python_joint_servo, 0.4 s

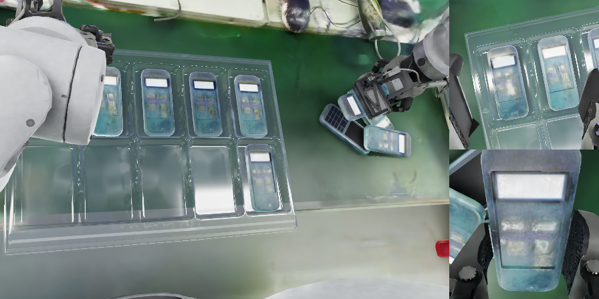R joints 33 -54 -72 -74 -61 -46 -17, 451 -372 73, -4 10 -99, 95 33 -1, 54. L joints 58 -50 -60 -125 55 35 -76, 464 182 206, 67 -12 -73, -18 -98 0, 77. Camera 146 190 704, 29 -35 -89, -11 -94 33
right.servo_j([0.571, -0.934, -1.260, -1.292, -1.071, -0.811, -0.290])
right.gripper.move(0.054)
left.servo_j([1.010, -0.869, -1.039, -2.173, 0.963, 0.607, -1.334])
left.gripper.move(0.077)

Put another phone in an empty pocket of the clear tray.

right.servo_j([0.694, -1.000, -1.333, -1.529, -0.466, -0.686, 0.136])
right.gripper.move(0.013)
left.gripper.move(0.076)
